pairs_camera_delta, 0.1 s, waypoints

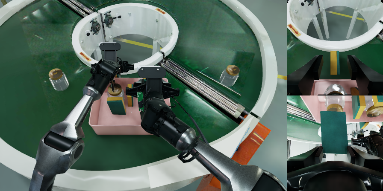R 27 -47 688, -1 -43 90, -100 -2 -2, 50. L -120 -130 857, -1 -22 97, 100 1 1, 49. Camera 756, 2 -58 -81

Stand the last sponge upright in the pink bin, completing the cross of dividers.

R: position x=+4 y=+40 z=+58 rotation rx=-0.2 ry=+0.1 rz=-0.3 grip=-5 | L: position x=+1 y=+15 z=+31 rotation rx=+1.6 ry=+0.5 rz=-0.7 grip=-1
